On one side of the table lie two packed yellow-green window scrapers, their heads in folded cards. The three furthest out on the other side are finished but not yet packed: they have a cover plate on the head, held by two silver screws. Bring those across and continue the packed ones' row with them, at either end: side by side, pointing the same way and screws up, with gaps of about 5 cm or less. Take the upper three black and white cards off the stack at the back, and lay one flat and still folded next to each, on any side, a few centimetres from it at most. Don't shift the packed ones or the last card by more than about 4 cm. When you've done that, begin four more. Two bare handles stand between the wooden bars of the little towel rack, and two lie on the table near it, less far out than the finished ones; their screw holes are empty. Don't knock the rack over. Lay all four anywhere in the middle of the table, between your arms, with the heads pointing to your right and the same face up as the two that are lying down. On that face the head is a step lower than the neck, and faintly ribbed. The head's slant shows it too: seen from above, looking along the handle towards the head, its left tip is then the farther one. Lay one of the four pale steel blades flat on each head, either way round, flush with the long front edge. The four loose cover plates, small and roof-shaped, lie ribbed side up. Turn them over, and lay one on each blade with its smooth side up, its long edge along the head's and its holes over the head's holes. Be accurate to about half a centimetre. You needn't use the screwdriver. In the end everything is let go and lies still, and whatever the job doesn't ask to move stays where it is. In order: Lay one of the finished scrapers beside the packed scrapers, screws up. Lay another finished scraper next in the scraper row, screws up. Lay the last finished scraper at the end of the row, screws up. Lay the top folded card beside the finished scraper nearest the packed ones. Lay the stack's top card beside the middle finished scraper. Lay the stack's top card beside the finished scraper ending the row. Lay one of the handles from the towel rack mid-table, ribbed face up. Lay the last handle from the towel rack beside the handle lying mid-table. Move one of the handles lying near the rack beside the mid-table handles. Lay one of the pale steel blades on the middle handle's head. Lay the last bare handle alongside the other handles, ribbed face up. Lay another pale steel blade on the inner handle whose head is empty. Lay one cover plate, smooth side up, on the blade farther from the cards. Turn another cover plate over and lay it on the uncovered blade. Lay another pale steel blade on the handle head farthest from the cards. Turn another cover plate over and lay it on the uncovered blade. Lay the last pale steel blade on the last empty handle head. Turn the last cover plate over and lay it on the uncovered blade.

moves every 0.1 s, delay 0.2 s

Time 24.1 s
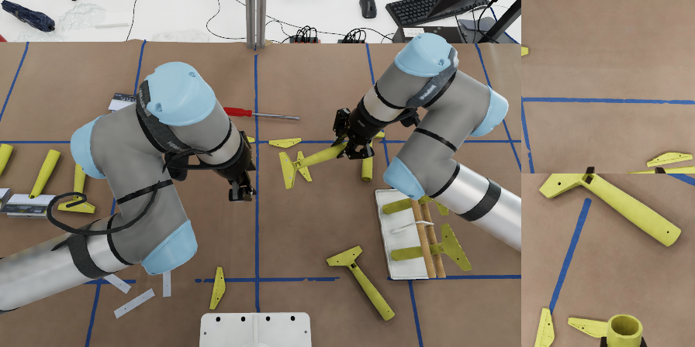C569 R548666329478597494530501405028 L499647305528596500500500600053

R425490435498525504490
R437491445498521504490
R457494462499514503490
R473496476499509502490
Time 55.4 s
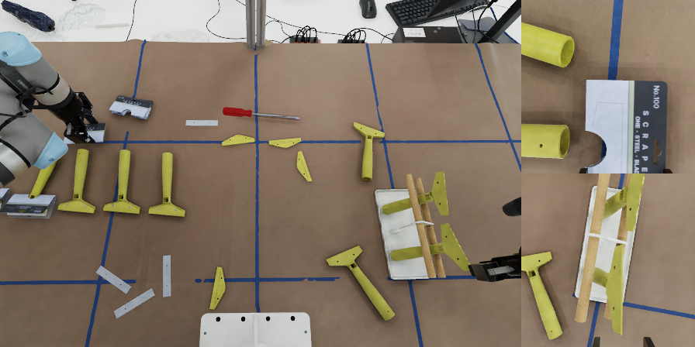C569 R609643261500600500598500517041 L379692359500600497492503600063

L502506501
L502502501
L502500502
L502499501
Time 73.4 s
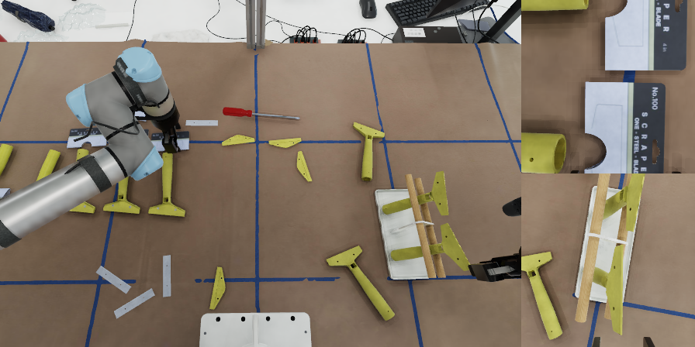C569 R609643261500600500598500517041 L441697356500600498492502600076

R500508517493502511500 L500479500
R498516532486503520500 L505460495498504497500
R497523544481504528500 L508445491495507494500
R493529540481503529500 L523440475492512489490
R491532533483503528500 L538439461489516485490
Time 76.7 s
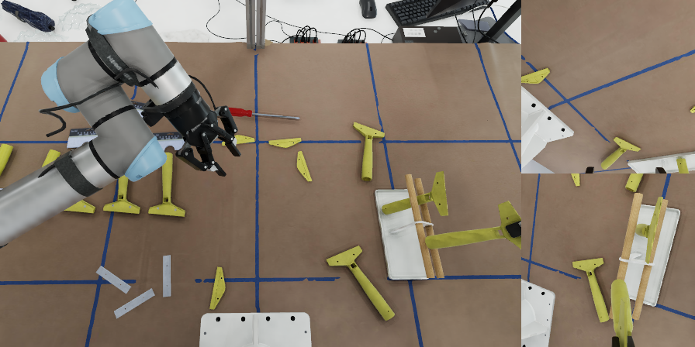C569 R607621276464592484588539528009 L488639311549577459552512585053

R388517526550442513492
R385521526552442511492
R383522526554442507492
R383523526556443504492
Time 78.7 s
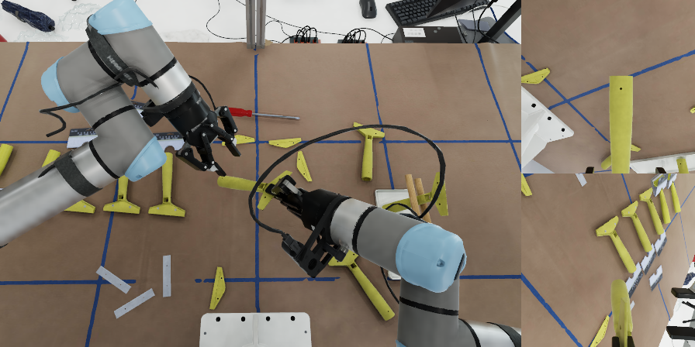C569 R508641299441565549448424538009 L488639311549577459552512585053

hold
L506510495
L511519490500500499500
L518530484
L523538479499501499500
L522535480
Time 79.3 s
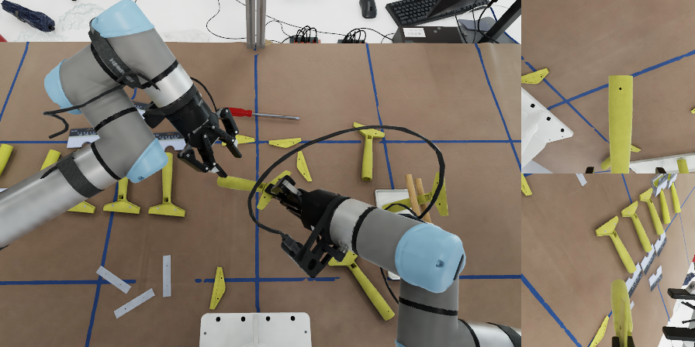C569 R508641299441564549448424538009 L489641310549577459552512585053

L519531482
L515523486
L511517490
L507511493500500499490
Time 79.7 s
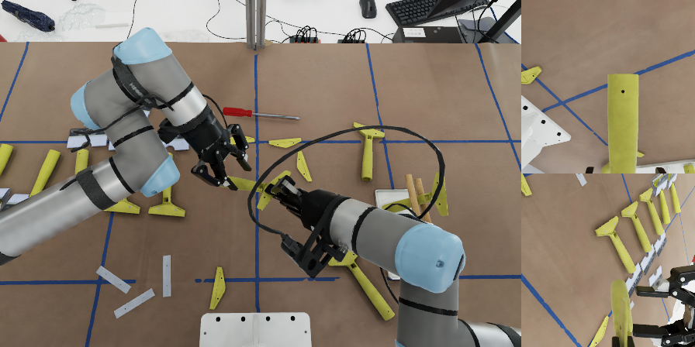C569 R508641299441564549448424538009 L494649306549576458553512584053

L504507496500500499490
L502504497500500500481
L501502498500500500481
L501501499500500500460
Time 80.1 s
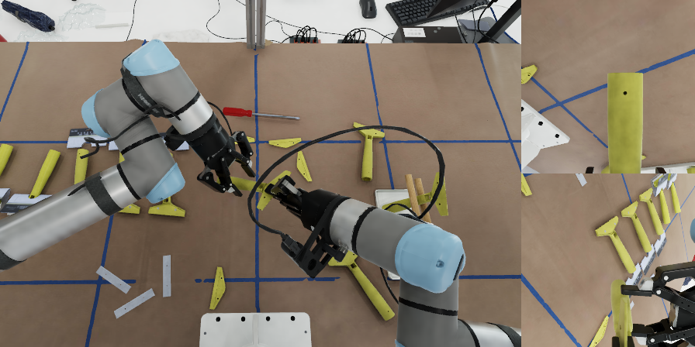C569 R508641299441564549448424538009 L496653304550576458553512584047

L500501499500500500460
L500501499500500500462
L500501499500500500465
L500501499500500500475
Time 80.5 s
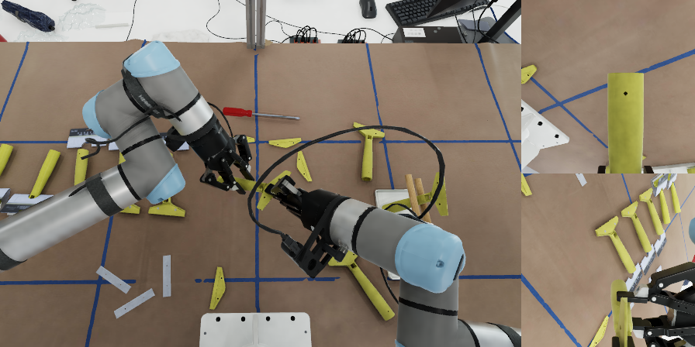C569 R508641299441564549448424538009 L496653304550576458553512584030

L500501499500500500475
R500500500500500500526 L500501499500500500475
R500500500500500500526
R500500500500500500526
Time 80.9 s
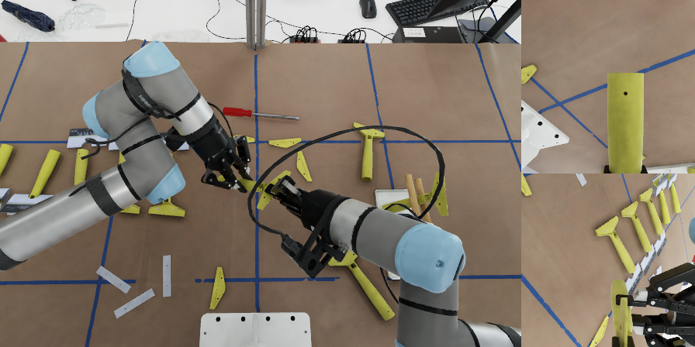C569 R508641299441564549448424538009 L496653304550576458553512584025

R500500500500500500526
R507492494500500500514
R514485488
R534476480488511504500
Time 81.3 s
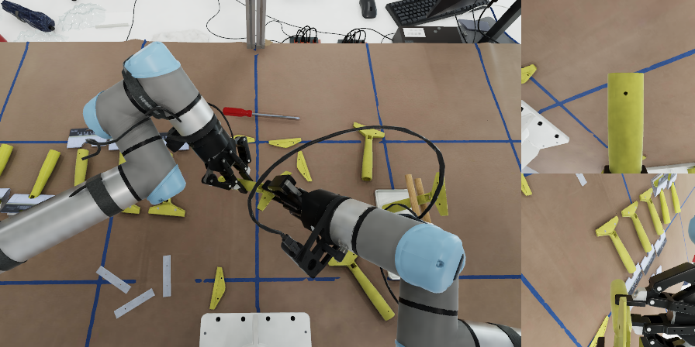C569 R508641299441564549448424538034 L496653304550576458553512584025

R552470474475522507500
R574477476461536510500
R590486480452547512500
R602497488448557512500
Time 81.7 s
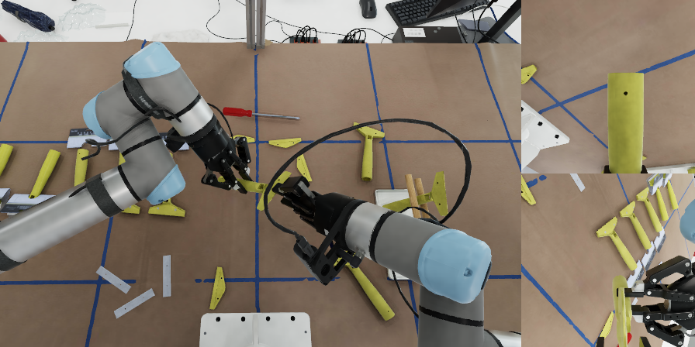C569 R514636295443567548453426548034 L496653304550576458553512584025

R609504493446563511500
R612509496448569509505
R613512497449572507505
R614513497453576504506
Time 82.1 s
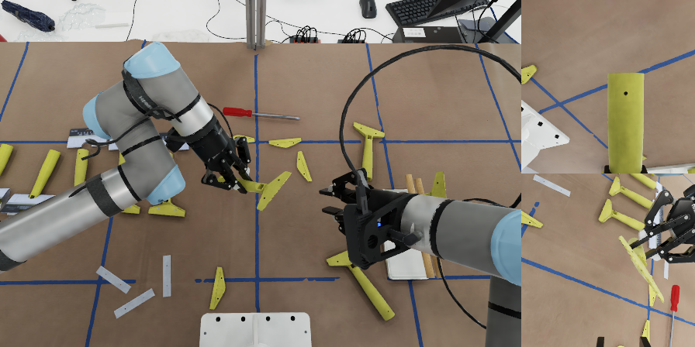C569 R541635292457583536495458590034 L496653304550576458553512584024

R614513497456578501506
R614513497460580498500 L496497505501498502490
R614513497463581495500 L493494510501497505490
R612512497468581492500 L492510518504490515490
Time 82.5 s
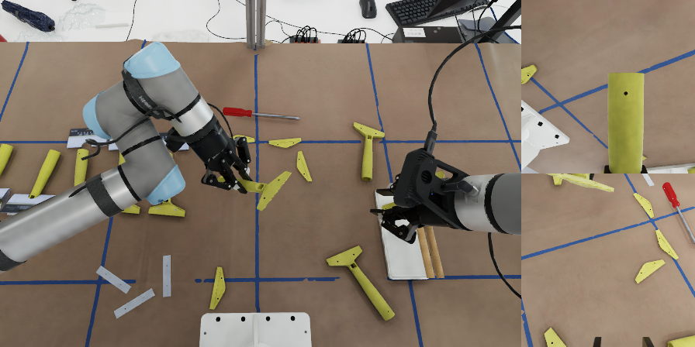C569 R564638292472593524546491588040 L496653304550576458553512584024

R609512497472580490500 L491528525506484524490
R594510497478569489500 L492552532511474535490
R579509498483558489500 L494571536515467543490
R554506498489540492500 L495583535520461547490
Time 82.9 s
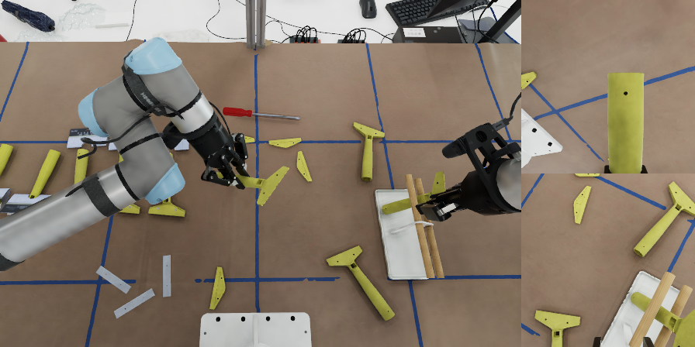C569 R594642291491599508594506533040 L494657308542583465542516589024

R534503499494525494500 L494589534524458547490
R519502499497514497500 L494583525521465538490
R510501500498507498500 L496573516517473528490
R505500500499503499500 L498557509512483517490
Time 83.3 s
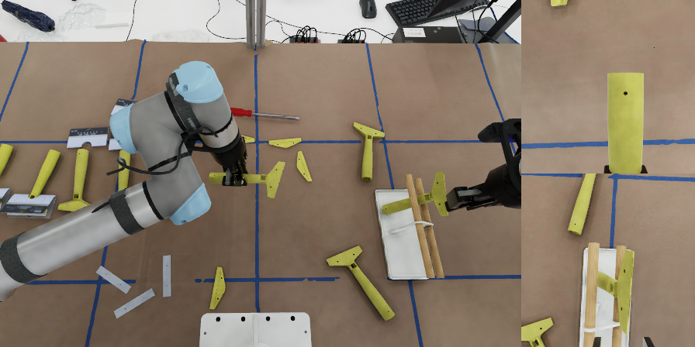C569 R606643291499600501600501502040 L493677317514598489506511599024

R503500500 L499544504507491510490
L500532501504495505490
L501522500502498502490
L502514500
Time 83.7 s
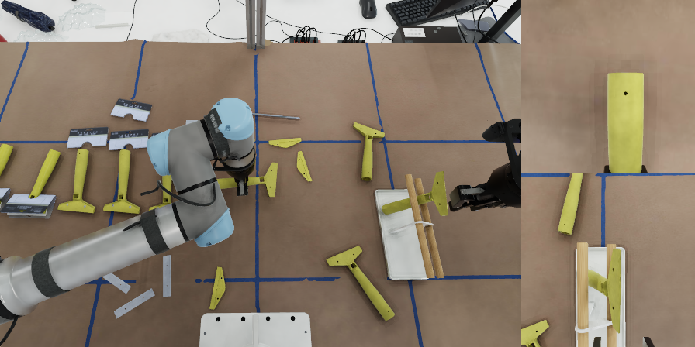C569 R608643291500600500600500499040 L492691319500600499491501600024

L502508500
L502504500
L502502499
L502501499
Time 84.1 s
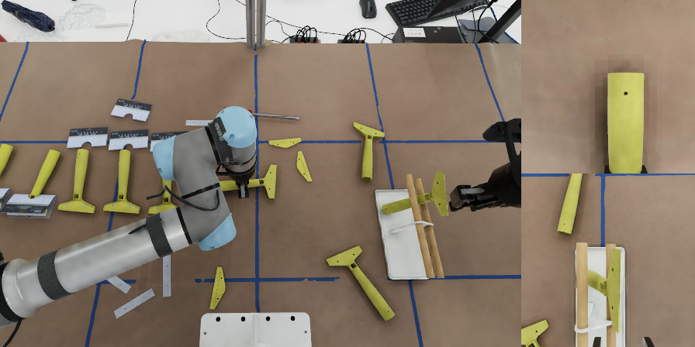C569 R608643291500600500600500499040 L491694319500600500490500600024

L502501499
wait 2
R500505507504499505500 L501500500500500500523
R501510513507499509500 L501499500500500500523
R501520523513497516500 L501499500500500500523
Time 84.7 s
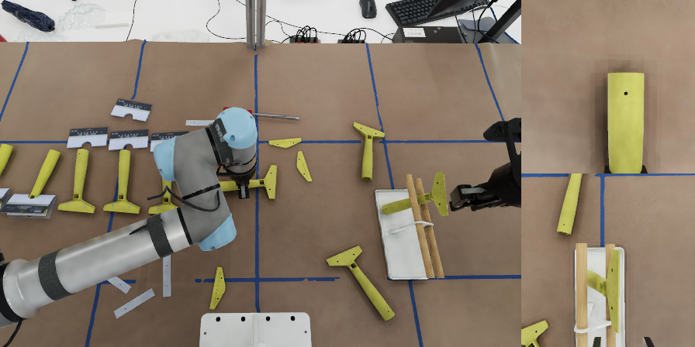C569 R608643291500600500600500499040 L492694319500600500490500600024

R501528531518496522500 L501499500500500500523
R499532528518496522500 L500489500500500500520
R497533523516496519500 L500478500
R497529515511497514500 L500454499498505497500
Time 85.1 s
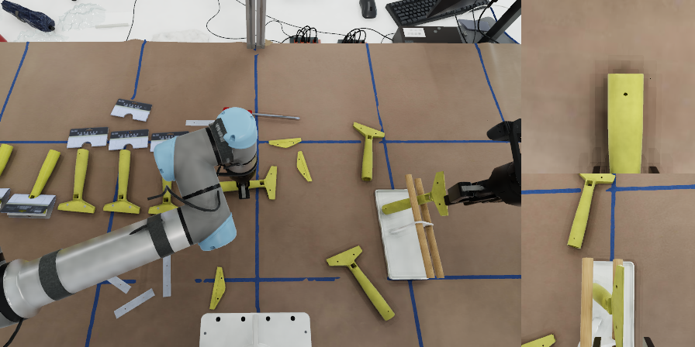C569 R607648296489599509599511502040 L492694319500600500490500600045

R496525509507498508500 L499434498495511494500
R496519505504499505500 L496415496493517490500
R497515503 L493403492491522487500
R498510501501500501491 L491395490490526484505
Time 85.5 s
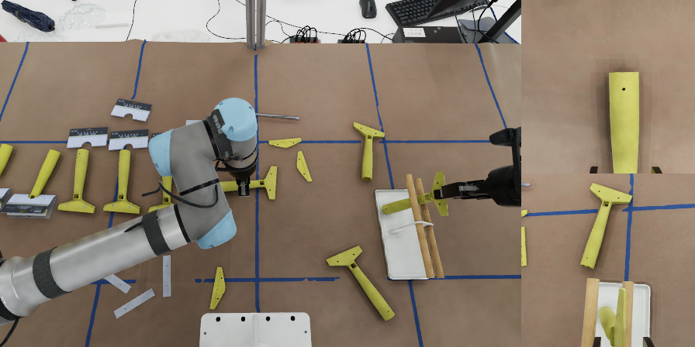C569 R607655301475595519597524506040 L493683318503600497496503600047

R498506501500500500491 L490390488490527482505
R498504500500500500482 L490388487491528481506
R499502500500500500483 L490387486492528480506
R499502499500500500468 L490392486493527480500
